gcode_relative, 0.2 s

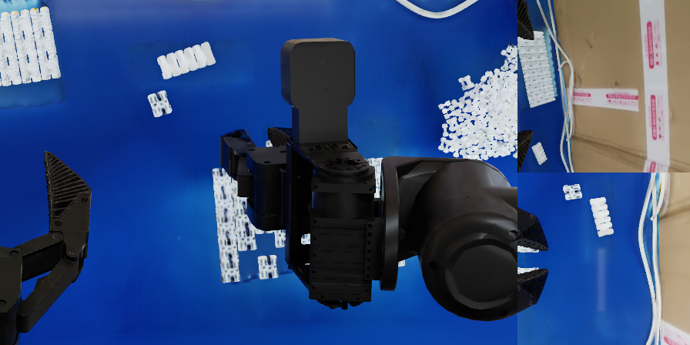R 276 -14 17, 42 -2 -91, -4 -100 0, 23. L 274 226 200, 81 -13 -58, -16 -99 -1, 95. Camera 158 180 847, 10 -22 -97, -14 -97 21

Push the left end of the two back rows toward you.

T1 G91 G1 X-3.6 Y0.0 Z-0.6 A0.0 B0.0 C0.0 S22.3
